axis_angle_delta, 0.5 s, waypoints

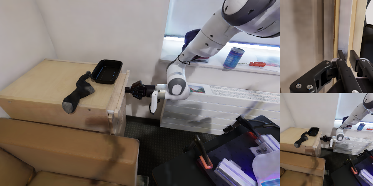R 640 214 -41, 51 86 -8, 4 7 100, 18. Camera 67 422 480, 67 -34 -66, -42 -91 5

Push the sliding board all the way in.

position: 0.7 3.0 -0.8; rotation: -0.62 0.20 0.76 0.8; gripper: 1.8
